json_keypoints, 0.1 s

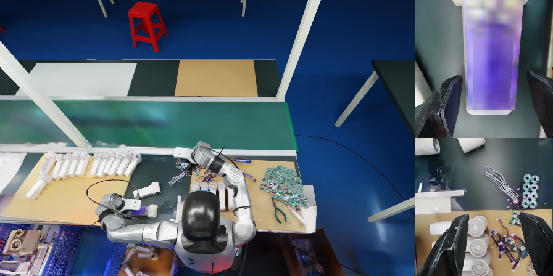R 304 99 194, -3 47 -88, 100 -7 -7, 46. L 141 354 22, -1 -36 -93, -100 1 1, 57. Camera -150 -32 1132, 55 4 -84, 3 -100 -2
{"right": {"points": [307.7, 42.6, 299.8, 271.4, 100.8, 195.9, 337.0, 96.2, 191.3]}, "left": {"points": [142.7, 397.7, 133.8, 102.7, 354.4, 22.4, 179.5, 353.9, 21.5]}}

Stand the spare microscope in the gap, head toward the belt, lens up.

{"right": {"points": [307.6, 43.0, 299.5, 271.1, 101.1, 195.7, 337.1, 96.5, 191.1]}, "left": {"points": [143.4, 397.5, 136.7, 102.8, 354.3, 25.4, 180.6, 353.5, 24.5]}}
